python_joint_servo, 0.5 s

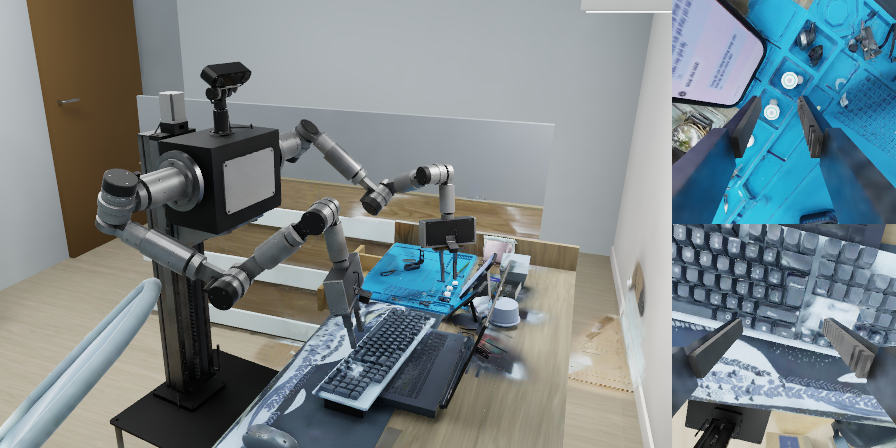R joints 156 -103 -90 -64 -4 118 -6, 598 -171 103, 20 6 -98, 27 -96 -1, 67. L joints -138 -78 124 -78 -37 103 17, 640 328 60, 14 -12 -98, -76 -65 -2, 30. Torso joints 525. Base. Camera 1158 -1223 809, -47 81 -34, 86 50 0
right.servo_j([2.731, -1.805, -1.578, -1.112, -0.074, 2.067, -0.111])
right.gripper.move(0.067)
left.servo_j([-2.412, -1.364, 2.165, -1.356, -0.645, 1.790, 0.289])
left.gripper.move(0.030)
torso.move(0.525)
base.move(0.000, 0.000, 0.000)

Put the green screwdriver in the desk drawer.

left.servo_j([-2.482, -1.236, 2.254, -1.245, -0.762, 1.763, 0.741])
base.move(0.000, 0.000, 0.001)
